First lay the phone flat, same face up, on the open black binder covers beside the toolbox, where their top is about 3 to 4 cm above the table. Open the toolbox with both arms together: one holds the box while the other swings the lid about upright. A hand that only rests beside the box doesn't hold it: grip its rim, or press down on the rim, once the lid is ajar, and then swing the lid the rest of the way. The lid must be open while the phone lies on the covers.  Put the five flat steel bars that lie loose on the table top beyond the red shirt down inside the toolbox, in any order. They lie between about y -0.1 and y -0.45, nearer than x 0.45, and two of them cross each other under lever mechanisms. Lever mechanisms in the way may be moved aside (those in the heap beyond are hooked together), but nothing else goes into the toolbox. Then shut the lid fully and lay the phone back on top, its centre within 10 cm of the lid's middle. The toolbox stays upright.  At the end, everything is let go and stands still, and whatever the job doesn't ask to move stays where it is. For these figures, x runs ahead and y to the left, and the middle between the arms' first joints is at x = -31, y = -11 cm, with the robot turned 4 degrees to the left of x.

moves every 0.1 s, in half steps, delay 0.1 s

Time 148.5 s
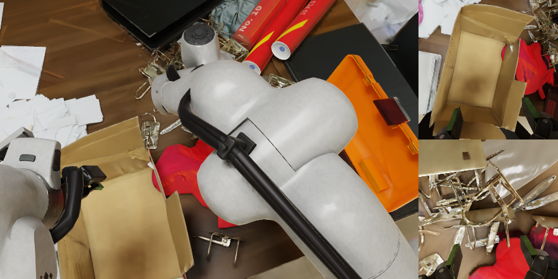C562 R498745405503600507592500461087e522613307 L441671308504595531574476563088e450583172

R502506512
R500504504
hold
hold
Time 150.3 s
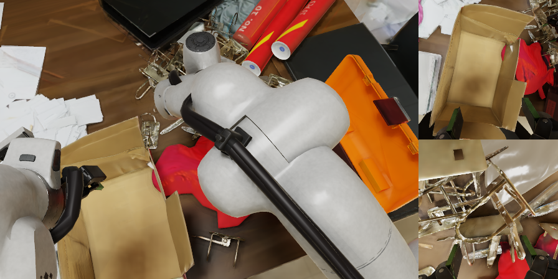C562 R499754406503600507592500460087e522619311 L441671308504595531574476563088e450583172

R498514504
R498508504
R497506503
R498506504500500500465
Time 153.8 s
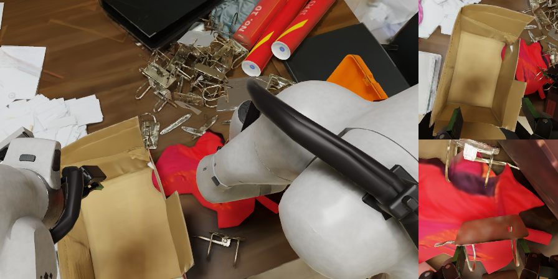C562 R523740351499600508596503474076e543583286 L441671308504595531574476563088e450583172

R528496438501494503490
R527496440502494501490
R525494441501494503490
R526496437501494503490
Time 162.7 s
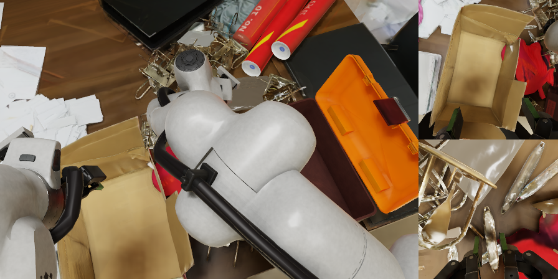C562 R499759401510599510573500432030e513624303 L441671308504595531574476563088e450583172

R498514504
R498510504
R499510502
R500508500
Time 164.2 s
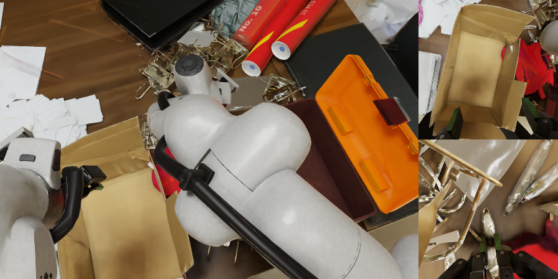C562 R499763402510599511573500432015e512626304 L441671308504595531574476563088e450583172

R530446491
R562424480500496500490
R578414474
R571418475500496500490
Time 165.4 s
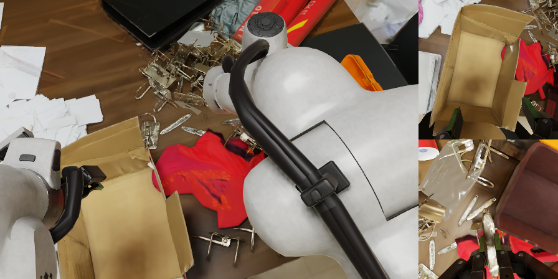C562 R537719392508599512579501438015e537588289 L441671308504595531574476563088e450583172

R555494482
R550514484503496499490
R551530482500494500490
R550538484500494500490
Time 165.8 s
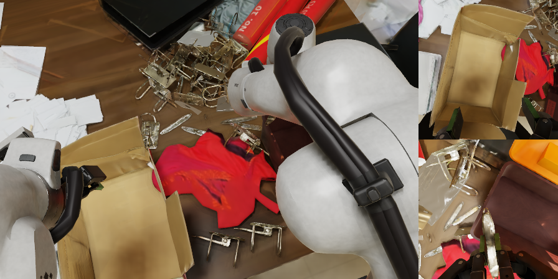C562 R549719388509599511581499441015e544584288 L441671308504595531574476563088e450583172

R542542492502494501490
R536550491502494501490
R535556489
R526558494
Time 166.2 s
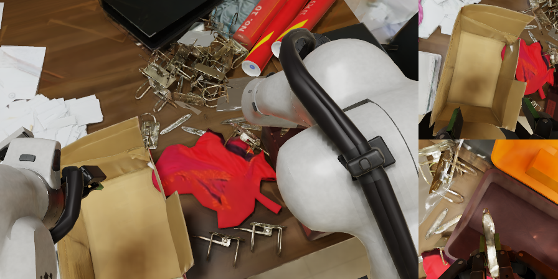C562 R559729386509599512583499445015e544586294 L441671308504595531574476563088e450583172

R517562496501498503490
R516562498
R511564500
R499562502
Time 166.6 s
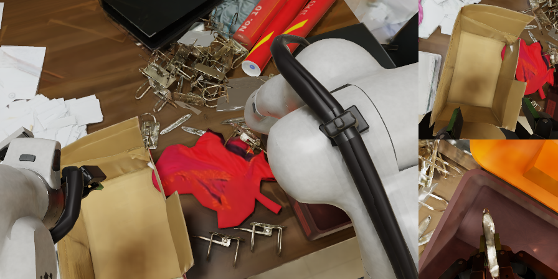C562 R563741384508599512584500446015e544592303 L441671308504595531574476563088e450583172

R499560502
R503536503
R498524504
R497526501
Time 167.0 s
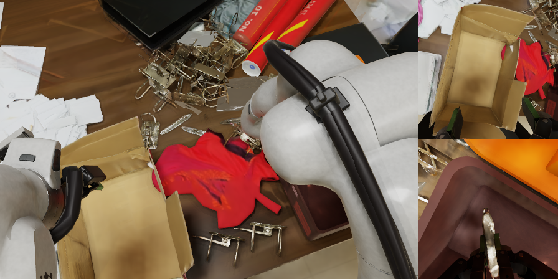C562 R563752384508599512584500446015e543599311 L441671308504595531574476563088e450583172

R500534500
R501528503
R499516502
R500514500
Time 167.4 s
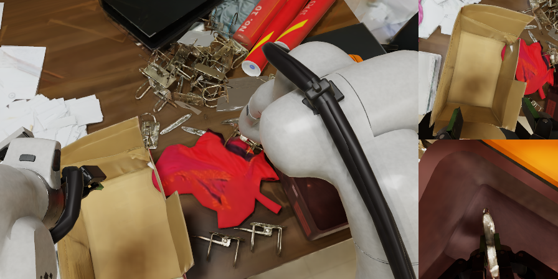C562 R563757384508599512584500446015e544602314 L441671308504595531574476563088e450583172

R502516501
R501514503
R501512503
R502512501
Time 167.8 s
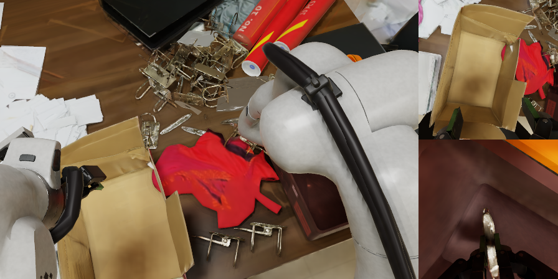C562 R563760384508599512584500446015e544604316 L441671308504595531574476563088e450583172

R502508501500500500514
R500502500500500500511
R500498500500500500511
hold
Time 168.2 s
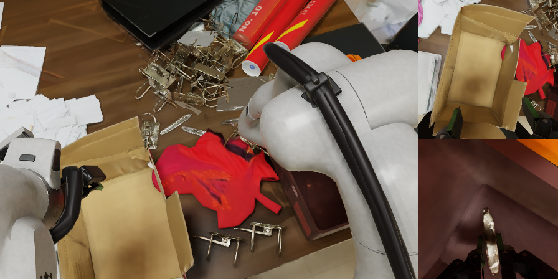C562 R563761385508599512584500446024e544605317 L441671308504595531574476563088e450583172

hold
hold
R501452498
R499406497
R493376495
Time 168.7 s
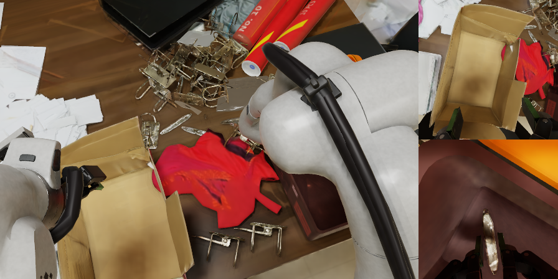C562 R564755385508599513584500446026e544602314 L441671308504595531574476563088e450583172

R499384491
R490400498
R469402502
R446434506498504499500
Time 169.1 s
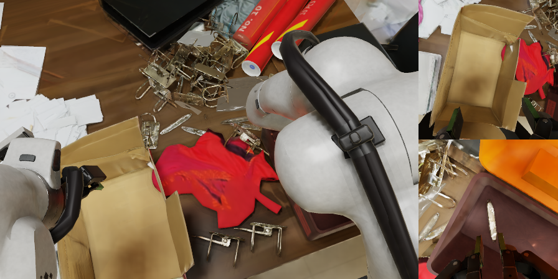C562 R561731385507599512584501446026e545588297 L441671308504595531574476563088e450583172

R442468508498510499500
R447488513499510497500
R442496515499508497500
R438500513498508499500
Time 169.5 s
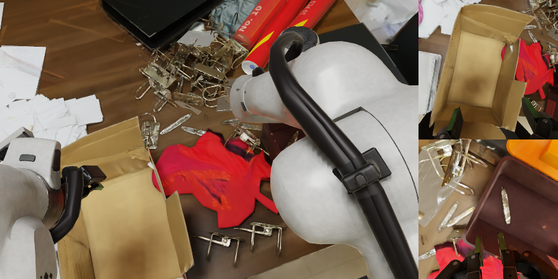C562 R548724387507599511581501441026e542586290 L441671308504595531574476563088e450583172

R441506517498508499500
R437512517500506500500
R435514516500506500500
R438516513500508500500
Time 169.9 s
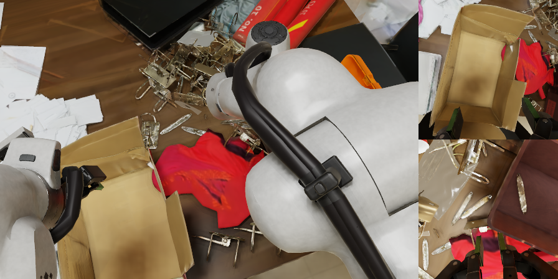C562 R534725390507599510578501437026e536589291 L441671308504595531574476563088e450583172

R437518515497508501500e474526515
R437522515497508501500e475528518
R441524517498508499500
R441526517500508500500
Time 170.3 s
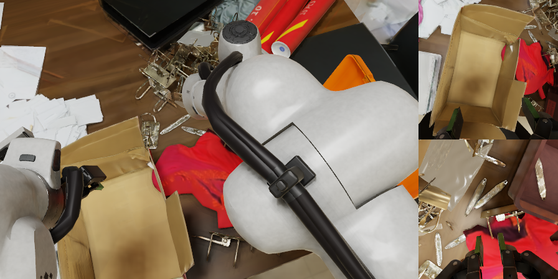C562 R520729392507599508574500433026e529594293 L441671308504595531574476563088e450583172

R437526515499508502500
R442524515499506502500
R441526517498506499500
R437528515498508499500
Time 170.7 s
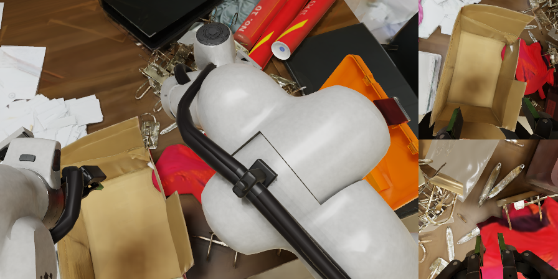C562 R508734395507599508571501429026e523602295 L441671308504595531574476563088e450583172

R439528516500508500500
R441526517499508502500
R440526514499508502500
R439526516497508501500
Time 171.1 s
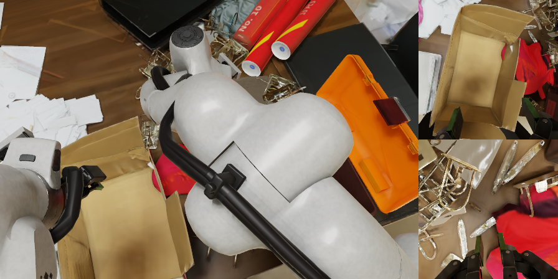C562 R494739397507600507567501425026e517610297 L441671308504595531574476563088e450583172

R439528516498508499500
R442526515498506499500
R446522514499506502500
R466516510
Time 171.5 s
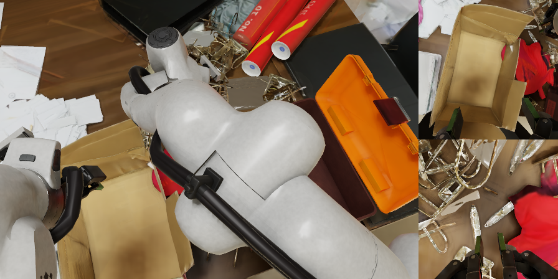C562 R481744399507600505563500422026e513618300 L441671308504595531574476563088e450583172

R479520509
R482524506500504500500
R482526506
R487520505e502518516
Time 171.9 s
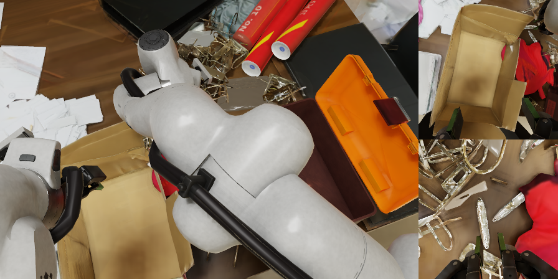C562 R476748400506600505561500421026e512623302 L441671308504595531574476563088e450583172

R490514504e505512515
R492512508
R491514505500502500500
R490516502
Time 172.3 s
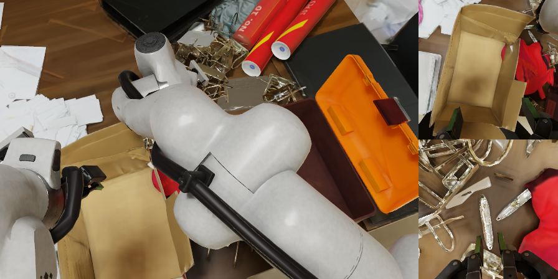C562 R474750401506600505561500421026e512626303 L441671308504595531574476563088e450583172

R492514503
R496508505
R498504504
hold
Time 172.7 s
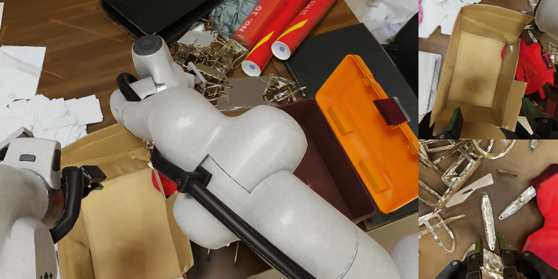C562 R473752401506600505561500420026e511628304 L441671308504595531574476563088e450583172

hold
R500504500
hold
hold
hold
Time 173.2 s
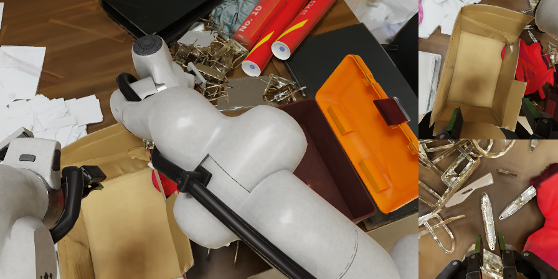C562 R473753401506600505560500420026e511629304 L441671308504595531574476563088e450583172

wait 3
R500514500
R501530498
R500536500
R497528501
R497516501
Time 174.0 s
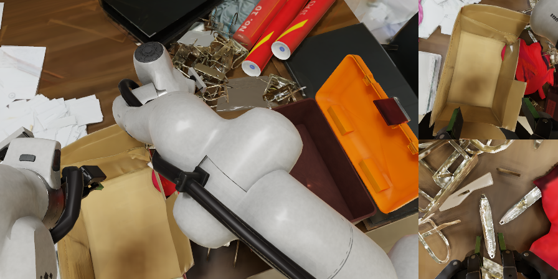C562 R473758401507600505560500420026e511632305 L441671308504595531574476563088e450583172

R497514501
R499514502
R497514501
R500510500
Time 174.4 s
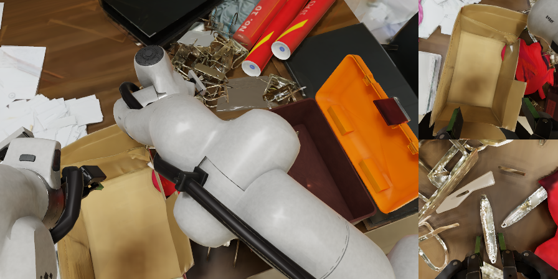C562 R473761401506600505560500420026e510634306 L441671308504595531574476563088e450583172

R500510500
R500508500
R498506499
R498504499500500500474
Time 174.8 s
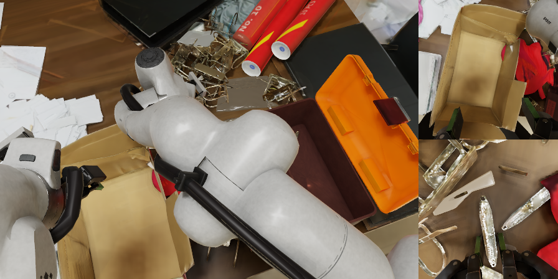C562 R473763401506600505560500420026e510635306 L441671308504595531574476563088e450583172

R498504499500500500474
R500504500500500500476
R500504500500500500485
R500504500500500500485
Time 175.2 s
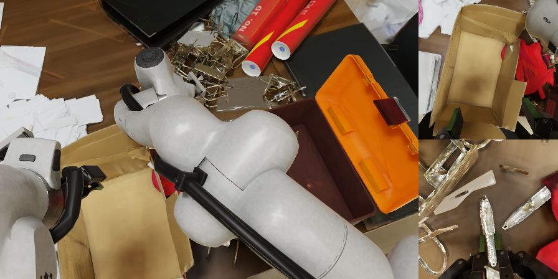C562 R473763401506600505560500420014e511634306 L441671308504595531574476563088e450583172

R500504500500500500485
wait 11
R500490500
R500476500
R533446488500494500490
R569424475498490499490
R587418467500488500490
R581424471500488500490
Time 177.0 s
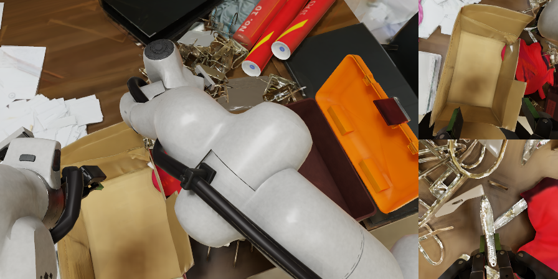C562 R481752399506600505564500423014e513623303 L441671308504595531574476563088e450583172

R578428469500488500490
R580426470500488500490
R580422470500488500490
R578426468500488500490
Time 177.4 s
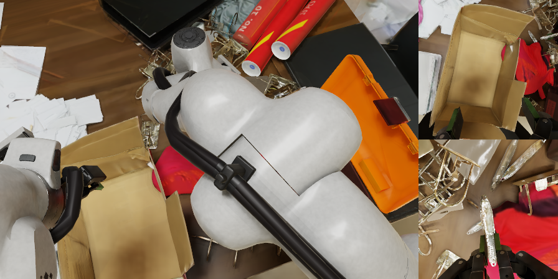C562 R498737394505600505571500429014e521605297 L441671308504595531574476563088e450583172

R578432468500488500490
R580438468500488500490
R574456472500488500490
R565470473500488500490
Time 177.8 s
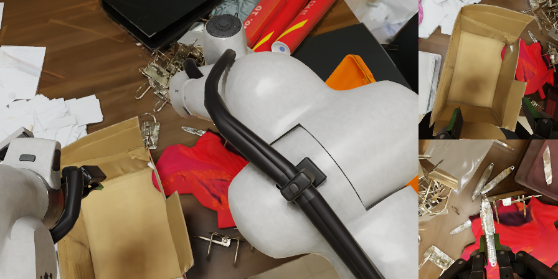C562 R514724389505600505577500436014e533591291 L441671308504595531574476563088e450583172

R558482476501490498490
R558492474500490500490
R563498474500486500490e552472494
R564504477502486501490e551476497
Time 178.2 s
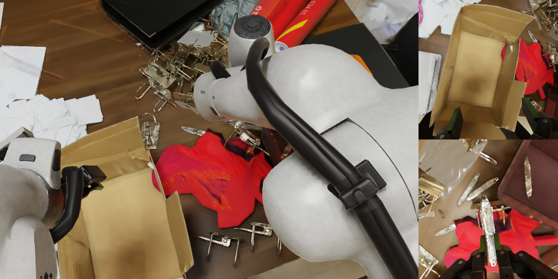C562 R527721385505600506582499443014e541585288 L441671308504595531574476563088e450583172

R561508478501488503490
R558516474499486502490
R558518476500488500490
R555516477499488502490
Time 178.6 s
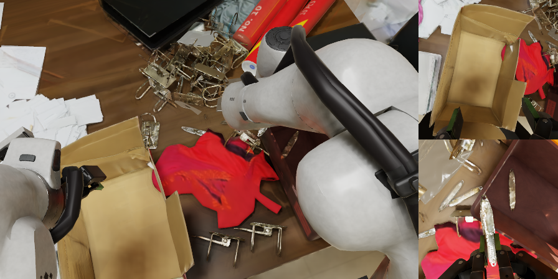C562 R541723381505600507587499451014e549582289 L441671308504595531574476563088e450583172

R558516474499488502490
R559516477499488502490
R553522477501486503490
R550528478501486503490
